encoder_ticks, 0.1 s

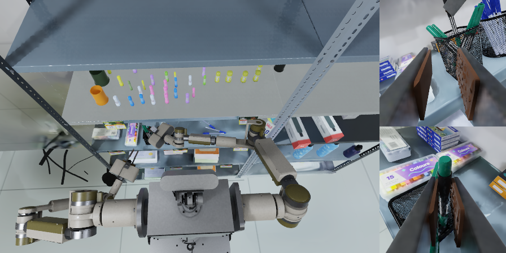R joints -26 98 -70 19 41 48, 524 219 144, 60 61 -53, 76 -63 14, 10. L joints 72 27 -98 101 62 -134, 399 314 93, 92 -40 -1, -38 -87 -30, 21. Camera -111 4 1361, 47 -2 -88, -4 -100 0
1751,3159,1249,2259,2516,2590,10,2867,2357,935,3193,2757,524,21

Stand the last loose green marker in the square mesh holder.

1751,3159,1249,2259,2516,2590,0,2867,2358,929,3188,2754,530,22
